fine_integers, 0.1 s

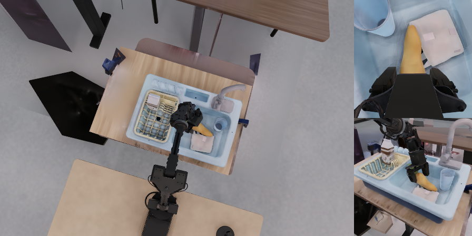R 326 -30 34, -10 -32 -94, -95 30 0, 50. Camera 117 -14 1180, 18 5 -98, 28 -96 0
32647,-2995,3406,16866,-22971,2980,5006

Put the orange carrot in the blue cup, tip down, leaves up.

32538,-3057,2336,16761,-22878,3072,5060
